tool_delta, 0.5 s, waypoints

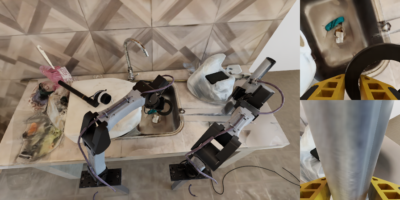R 456 667 486, 30 48 83, 89 17 -42, 42. L 21 732 450, 21 93 31, 96 -12 -26, 16. Camera 908, -2 83 55, 100 3 0

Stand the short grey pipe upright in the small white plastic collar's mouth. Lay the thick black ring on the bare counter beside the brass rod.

R500500500500500500458 L551632654487511520484
